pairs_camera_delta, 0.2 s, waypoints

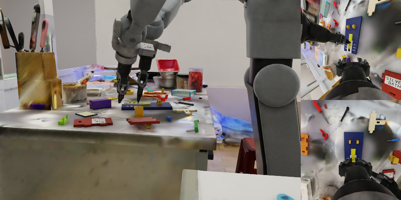R -47 -4 1156, -18 97 16, 7 18 -98, 16. L -120 -16 1095, -20 71 67, 15 70 -70, 57. Camera 236, 0 -98 -18

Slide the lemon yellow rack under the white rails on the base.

R: position x=-10 y=+0 z=-1 rotation rx=-0.1 ry=+0.2 rz=+0.2 grip=-4 | L: rotation rx=+0.0 ry=+0.1 rz=+0.1 grip=+1
